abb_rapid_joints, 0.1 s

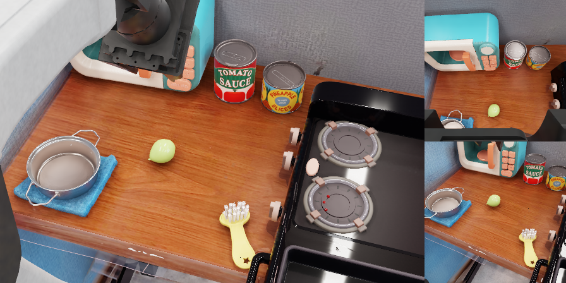R joints 3 71 63 -41 -3 1, 312 26 201, 65 9 -75, 7 -100 -6, 45. Camera -166 -204 659, 64 21 -74, 31 -95 0
MoveAbsJ [3.1,71.3,63.3,-40.8,-2.9,1.4], vmax, fine, tool0;
g_MoveTo 44.6;

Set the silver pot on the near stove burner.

MoveAbsJ [5.1,72.9,55.8,-39.4,-7.8,3.5], vmax, fine, tool0;
